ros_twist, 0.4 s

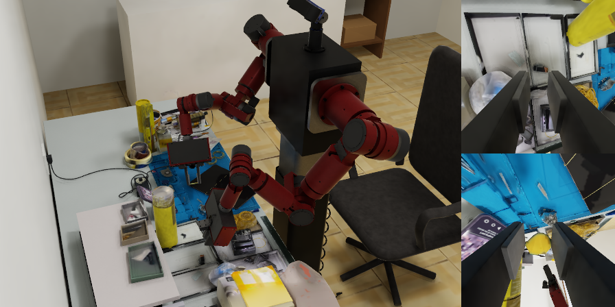R 419 -37 92, 7 59 -80, -96 27 12, 28. L 471 296 124, 27 -23 -93, -13 -97 20, 18. Camera 834 1470 1276, -29 -77 -56, -94 35 0

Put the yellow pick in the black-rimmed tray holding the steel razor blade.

right_twist: {linear: {x: -0.060, y: 0.042, z: 0.034}, angular: {x: 0.22, y: 0.46, z: -0.44}}
right_gripper: {position: 0.024}
left_twist: {linear: {x: 0.000, y: 0.000, z: 0.000}, angular: {x: 0.00, y: 0.00, z: 0.00}}
left_gripper: {position: 0.018}
